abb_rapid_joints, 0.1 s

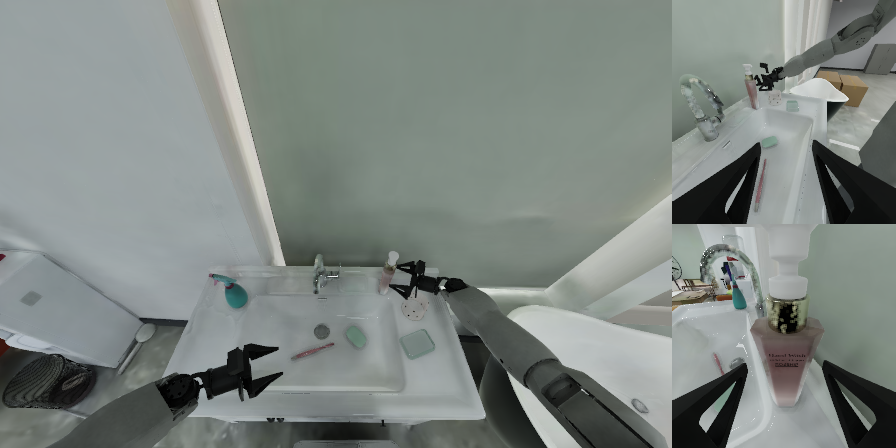R joints -22 -32 37 55 -33 21 55, 635 -182 273, 39 90 -19, 92 -40 1, 89. L joints -24 69 -27 -110 39 -27 31, 318 206 374, 33 -93 -17, -94 -34 1, 59. Torso joints -112. Base. Camera 159 58 1039, 71 -1 -71, 0 -100 1
T_ROB_R: MoveAbsJ [-22.0,-32.3,37.0,55.2,-33.2,21.1,54.9], vmax, fine, tool0;
T_ROB_R: g_MoveTo 89.1;
T_ROB_L: MoveAbsJ [-24.1,68.5,-26.7,-109.7,39.3,-27.5,31.3], vmax, fine, tool0;
T_ROB_L: g_MoveTo 59.1;
Set_torso [-111.5];
Set_base [0.0,0.0,0.0];

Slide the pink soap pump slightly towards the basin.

T_ROB_R: MoveAbsJ [-22.5,-31.5,37.4,54.6,-32.8,21.1,54.6], vmax, fine, tool0;
T_ROB_R: g_MoveTo 89.8;
T_ROB_L: g_MoveTo 60.1;
